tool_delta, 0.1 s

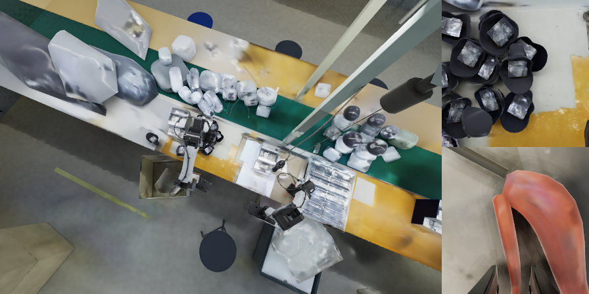R 530 1323 41, 9 99 10, 75 0 -66, 24. L -76 1042 373, 21 89 41, 91 -2 -42, 98. Camera 1343, 2 96 27, 100 -2 0

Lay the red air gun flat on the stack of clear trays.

R497501505500498500499 L500500500
